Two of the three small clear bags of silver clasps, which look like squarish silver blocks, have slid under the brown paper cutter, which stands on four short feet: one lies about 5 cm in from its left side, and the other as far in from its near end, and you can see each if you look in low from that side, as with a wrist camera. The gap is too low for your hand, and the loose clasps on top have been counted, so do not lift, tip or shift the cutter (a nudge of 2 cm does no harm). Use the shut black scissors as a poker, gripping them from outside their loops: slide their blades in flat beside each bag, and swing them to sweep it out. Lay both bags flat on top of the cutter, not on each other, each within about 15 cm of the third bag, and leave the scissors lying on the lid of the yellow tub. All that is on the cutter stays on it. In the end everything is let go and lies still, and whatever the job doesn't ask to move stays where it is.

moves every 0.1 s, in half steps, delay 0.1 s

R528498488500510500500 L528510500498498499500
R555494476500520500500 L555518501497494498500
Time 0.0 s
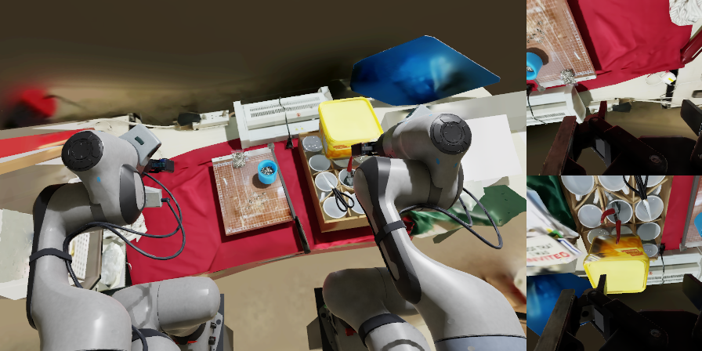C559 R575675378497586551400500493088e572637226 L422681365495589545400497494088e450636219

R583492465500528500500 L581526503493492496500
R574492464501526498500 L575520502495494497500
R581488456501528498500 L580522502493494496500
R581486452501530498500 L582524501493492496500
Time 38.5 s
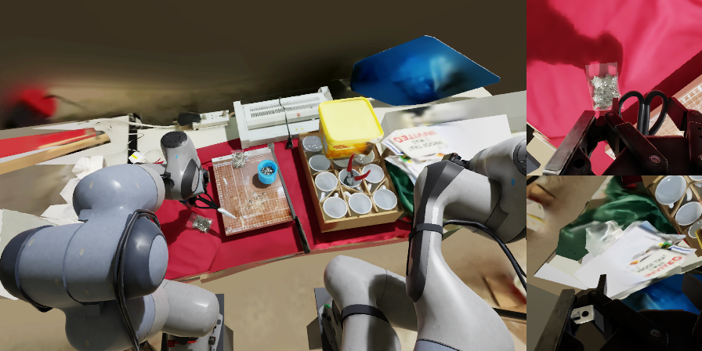C559 R629670354529586542417501556088e547639227 L441747375500600500543500590062e439609282

L532494456499448506490
L532488449500446507490
L526482446502444508490
L525478445504444509490
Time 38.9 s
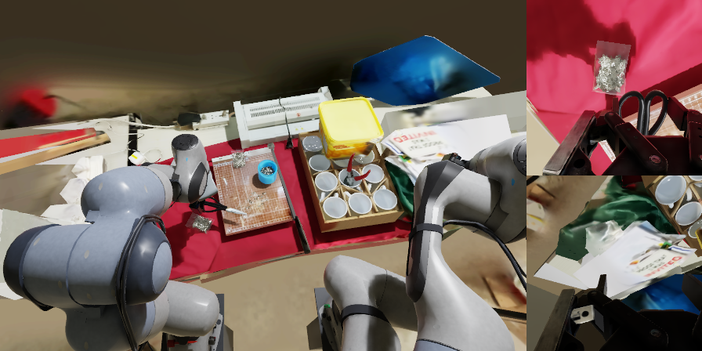C559 R629670354529586542417501556088e547639227 L447749370497600496519504598062e440609281

L523476444504444509490
L523476444504444509490
L523478444504444509490
L525480445505444507490
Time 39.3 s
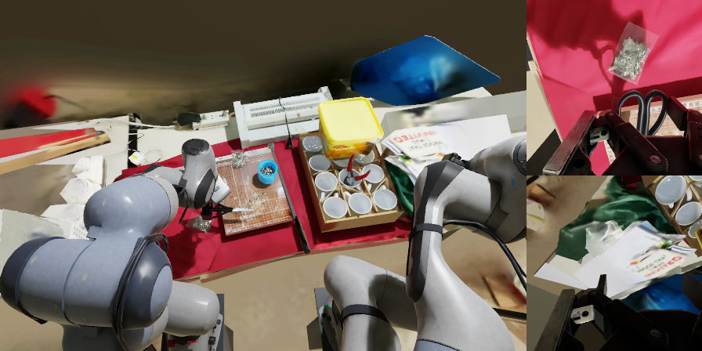C559 R629670354529586542417501556088e547639227 L452747363494600494491505599062e442609274

L525482445505444507490
L525482445505444507490
L524482447505442507490
L523482448506442510490
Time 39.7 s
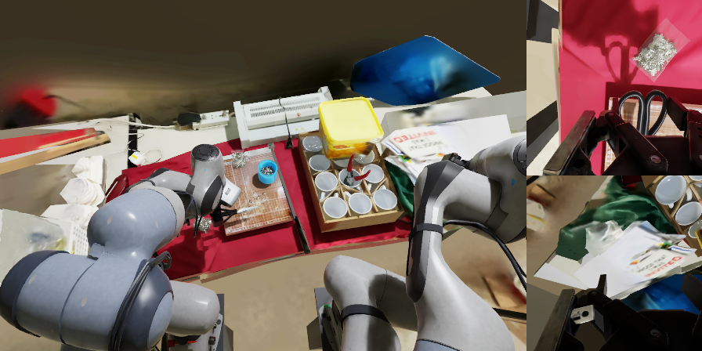C559 R629670354529586542417501556088e547639227 L457746356492599491463505593062e443610268

L523484448506442510490
L525484448504444509490
L526484446502444508490
L527484444498444508490
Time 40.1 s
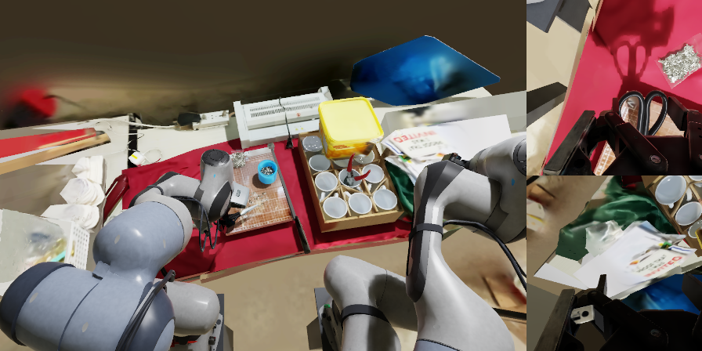C559 R629670354529586542417501556088e547639227 L462745349490599488438504579062e445611263

L531484442495444509490
L534486441495444509490
L537486443493446508490
L542486443493446508490
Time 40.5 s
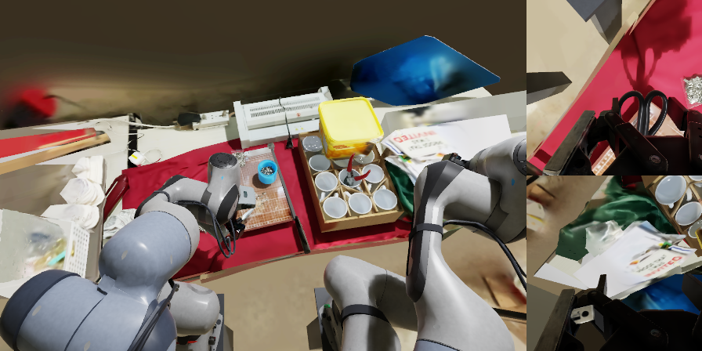C559 R629670354529586542417501556088e547639227 L467744340491598480419505558062e446611259

L544486444493446508490
L545486445493446508490
L545484445493446508490
L544484447493446508490
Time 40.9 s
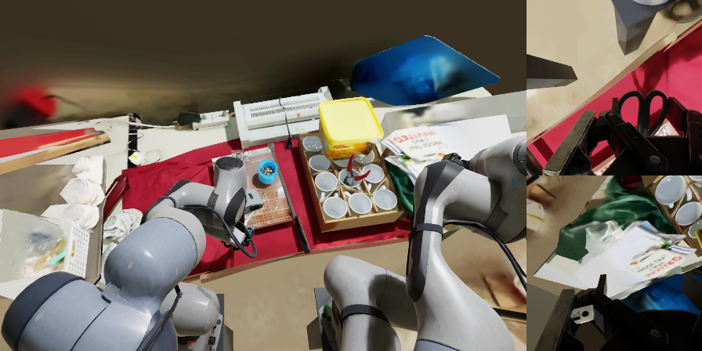C559 R629670354529586542417501556088e547639227 L474744331495596471406505533062e446612257

L544484447493446508490
L541488450492446509490
L538490450492446509490
L544500444492448507490
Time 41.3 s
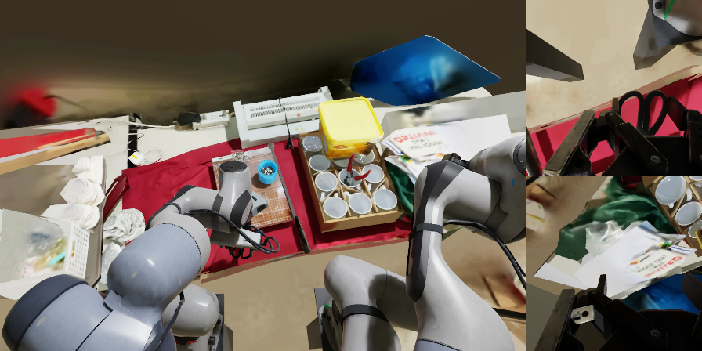C559 R629670354529586542417501556088e547639227 L482744323501593463400503506062e447612256

L550508437490450506490
L536510445493462505490
L531522451494466503490
L528532459494466503490
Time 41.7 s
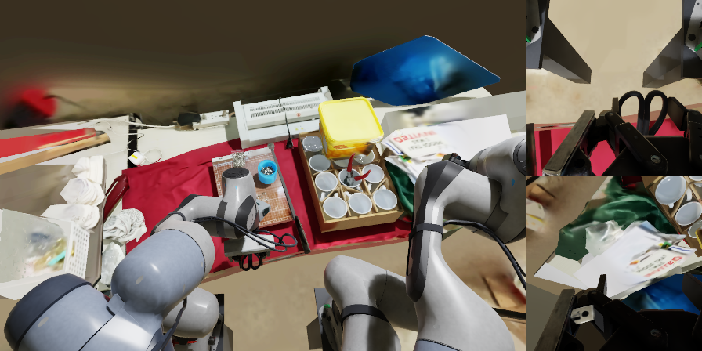C559 R629670354529586542417501556088e547639227 L490745314509590457401502484062e446613255

L514550480500474504490
L499564502506484506490
L487570527512492507490
L483570546514494508490
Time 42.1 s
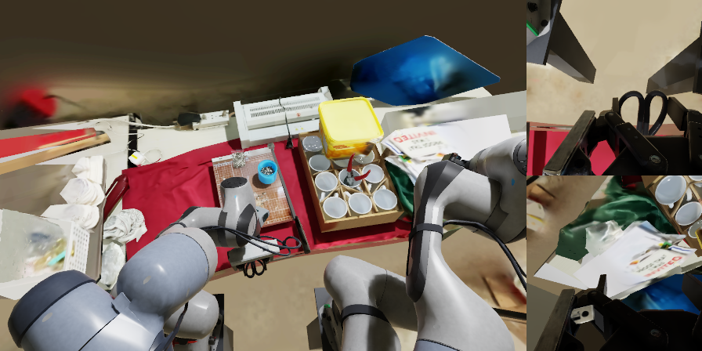C559 R629670354529586542417501556088e547639227 L492750312513590459404502473062e447612257

L480564562518496508490
L476560574520498509490
L472556581524500511490
L470554584525502512490
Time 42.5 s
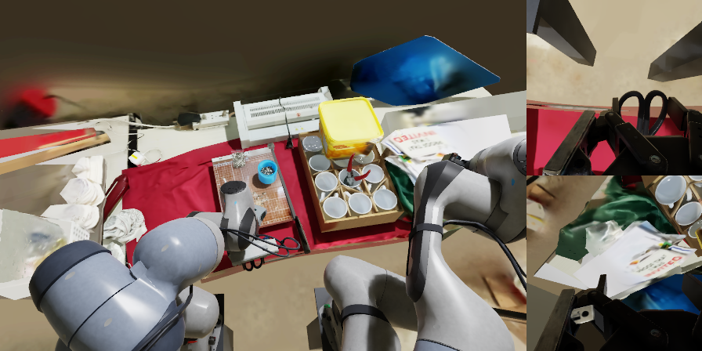C559 R629670354529586542417501556088e547639227 L490758320512594469405502470062e450610266

L473552586525504512490
L477548579524502511490
L486538561518502508490
L491532552512500507490
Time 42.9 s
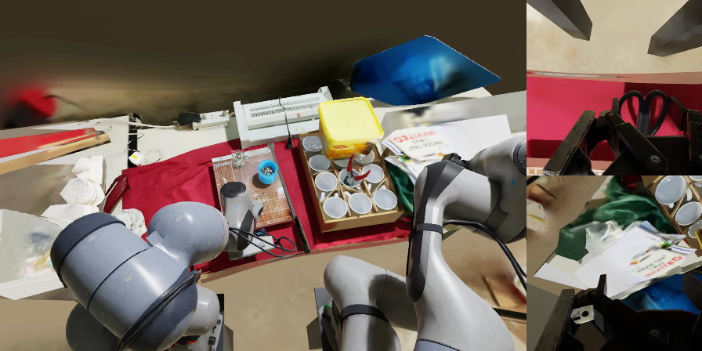C559 R629670354529586542417501556088e547639227 L486765332507598481404501471062e453610277

L494526547510500506490
L495522545509500505490
L495520541509500505490
L497518533507500504490
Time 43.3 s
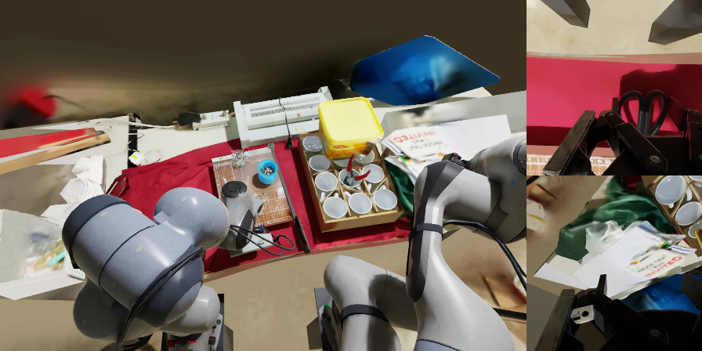C559 R629670354529586542417501556088e547639227 L484768338505599486404501471062e454610284

L497516529
L498512527
L498510527
L497510529
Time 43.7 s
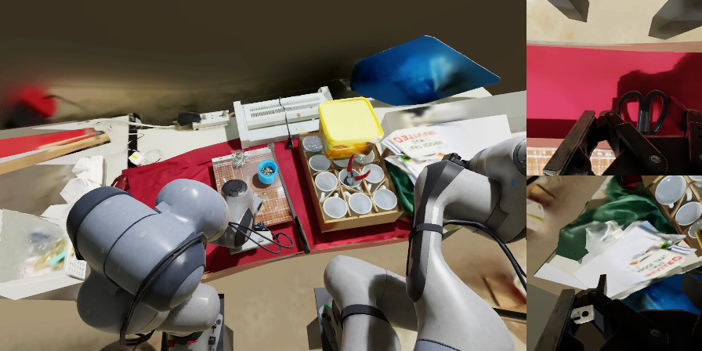C559 R629670354529586542417501556088e547639227 L483769341504599488404500471062e454610289

L497510529
L499510522
L499510518
L499508513
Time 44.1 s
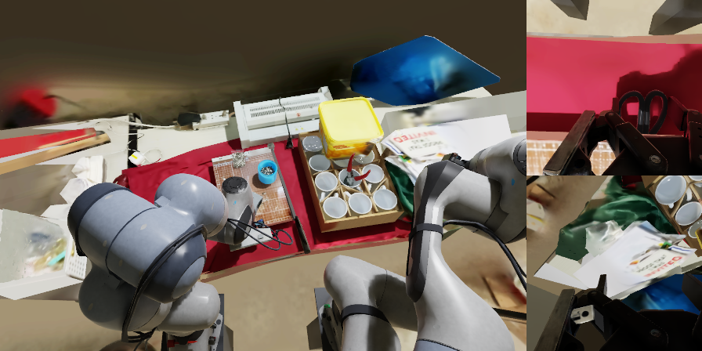C559 R629670354529586542417501556088e547639227 L483770343504599488404500471062e454611291

L498508511
L497508510
L497508510
L498506508
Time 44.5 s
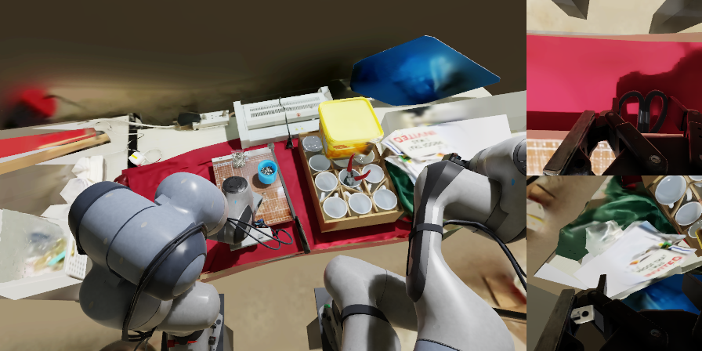C559 R629670354529586542417501556088e547639227 L483770344504599488404500471062e454611292

L499504506
L501502503
hold
hold
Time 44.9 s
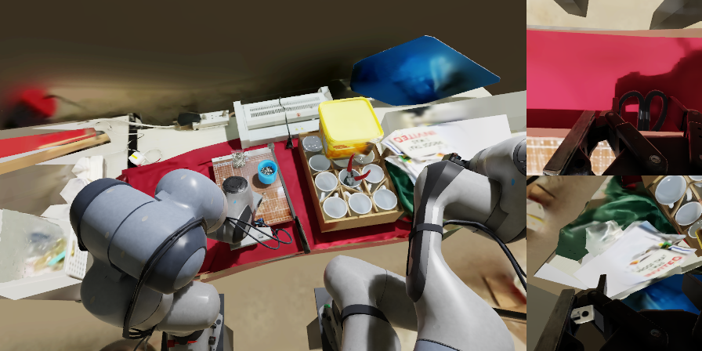C559 R629670354529586542417501556088e547639227 L483771345503599489404500471062e453611293

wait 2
L501500498500512500490
L504498498498524499490
L506498497496534500490
L506498497494540499490
